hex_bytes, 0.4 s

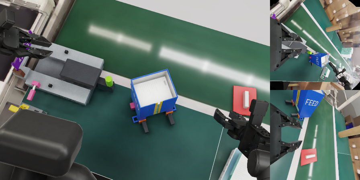R 336 1069 291, -17 75 64, 97 25 -4, 54. L -294 896 469, 73 67 13, 19 -1 -98, 29. Camera 1200, 0 94 34, 100 0 0

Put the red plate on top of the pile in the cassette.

889A328987188707B480D800800800800800800BAA
